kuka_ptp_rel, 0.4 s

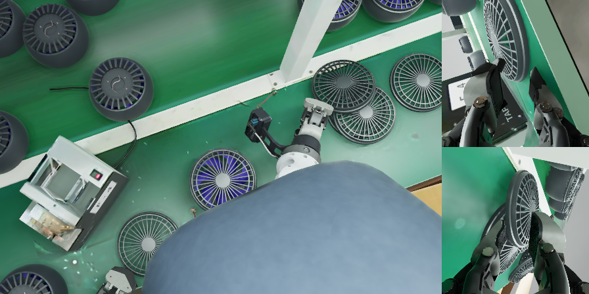R joints -92 -67 49 -110 -139 0 87, 334 -259 60, 61 -58 -55, 42 -34 84, 26. L joints 83 -14 -8 -102 154 38 -12, 162 233 23, 52 -71 -47, -28 38 -88, 25. Camera 182 15 1024, 15 -6 -99, -38 -93 0

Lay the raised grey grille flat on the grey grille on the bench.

R: PTP_REL {A1 -0.05, A2 -5.95, A3 2.27, A4 6.33, A5 -6.38, A6 -2.96, A7 -0.95}
R: GRIP(26.0)
L: GRIP(26.4)
